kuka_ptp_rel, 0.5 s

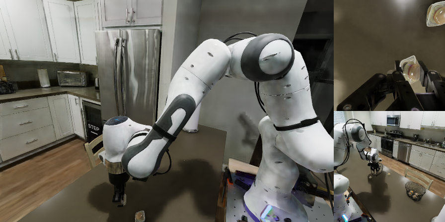R joints 25 28 3 -118 -2 147 -3, 520 279 52, -1 0 -100, -55 83 1, 28. Camera 226 562 575, 39 -86 -34, -90 -44 8

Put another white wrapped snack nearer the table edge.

PTP_REL {A1 0.15, A2 3.09, A3 -0.14, A4 0.75, A5 -0.19, A6 2.28, A7 0.17}
GRIP(27.6)
